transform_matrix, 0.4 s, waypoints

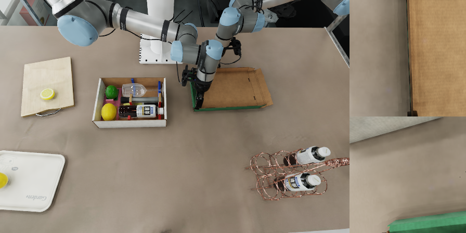R 415 174 33, 18 -4 -98, -96 20 -18, 81. L 201 287 38, 7 0 -100, 100 -2 7, 4. Camera 855 -9 799, -43 7 -90, 6 100 5
right matrix: -0.208 -0.962 0.180 0.415 -0.978 0.204 -0.042 0.174 0.004 -0.184 -0.983 0.033; gripper: 0.081
left matrix: 0.022 0.997 0.070 0.201 1.000 -0.022 -0.003 0.287 -0.001 0.070 -0.998 0.038; gripper: 0.004

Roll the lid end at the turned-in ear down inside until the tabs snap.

right matrix: -0.561 -0.795 0.231 0.409 -0.828 0.539 -0.155 0.158 -0.001 -0.278 -0.961 0.035; gripper: 0.080
left matrix: 0.020 0.998 0.067 0.201 1.000 -0.020 -0.001 0.287 0.000 0.067 -0.998 0.038; gripper: 0.000
